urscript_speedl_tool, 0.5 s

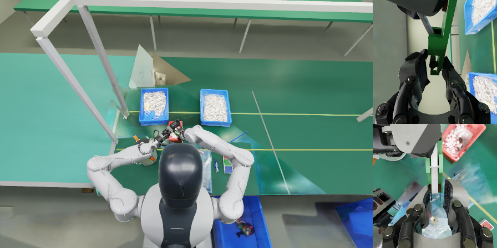R -19 1075 600, -37 83 41, 73 -1 68, 22. L -78 1072 655, 71 -2 70, -3 100 6, 19. Camera 1408, 2 84 55, 100 -2 0

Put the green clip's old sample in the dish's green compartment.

speedl(in_tool([0.003, -0.002, -0.010, 0.01, 0.00, 0.00]), a=5) # right
rq_move(255) # right
speedl(in_tool([-0.002, -0.001, 0.000, 0.00, 0.00, 0.00]), a=5) # left
rq_move(242) # left
